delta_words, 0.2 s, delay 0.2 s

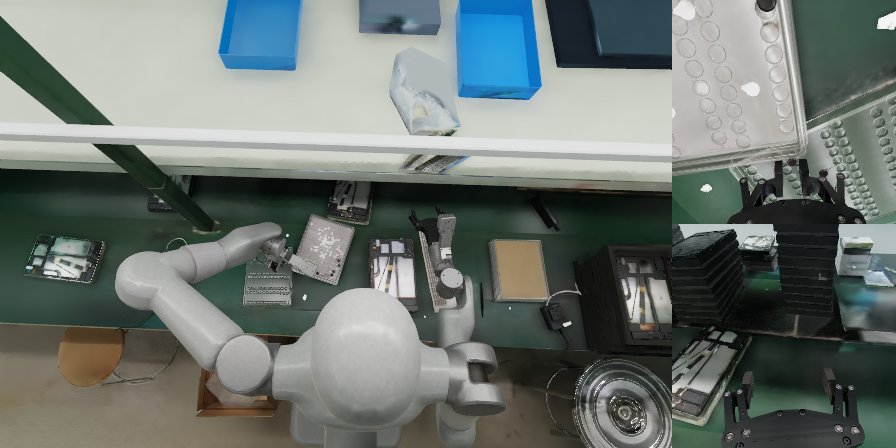R 277 1084 388, -11 29 95, 99 -1 12, 71. L -202 1267 267, 0 100 0, -42 0 -91, 17. Camera 1282, -1 95 30, 100 1 0

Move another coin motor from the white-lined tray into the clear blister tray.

L right 3 up 18 away 1 cw 1 close 1
